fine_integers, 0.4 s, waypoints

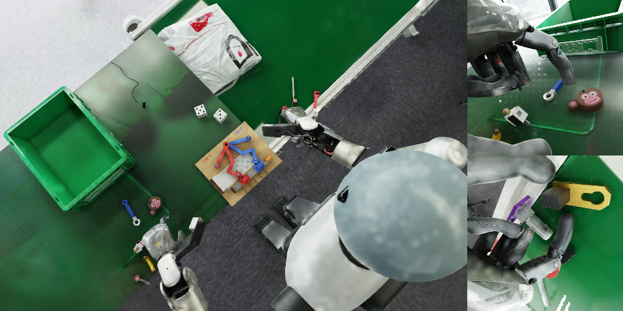R 375 -228 -54, -6 17 -98, 87 -48 -14, 33, tips 93 98 104, 39 145 135, 15 103 70, -4 109 76, -20 105 68. L 355 357 148, 17 -17 -97, -98 1 -18, 55, tips 98 -97 96, 41 -161 135, 15 -102 70, -3 -112 70, -17 -107 70. Camera 246 168 1236, 14 -12 -98, -68 -73 -1
37526,-22757,-5365,-25540,-14942,-476,3285,9282,9780,10443,3937,14493,13485,1486,10346,6989,-357,10897,7627,-1962,10466,6832,35461,35725,14774,-21689,22350,-3818,5533,9819,-9716,9641,4138,-16090,13509,1523,-10150,6990,-269,-11189,7015,-1706,-10688,7001

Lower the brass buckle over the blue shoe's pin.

37531,-22752,-4830,-25513,-15024,-365,0,8909,10623,10302,3908,13054,12993,1486,10346,6989,-356,10897,7627,-1962,10466,6832,35458,35725,14765,-21675,22360,-3798,5995,9806,-9753,9642,4135,-16029,13511,1522,-10146,7003,-268,-11189,7015,-1706,-10688,7001
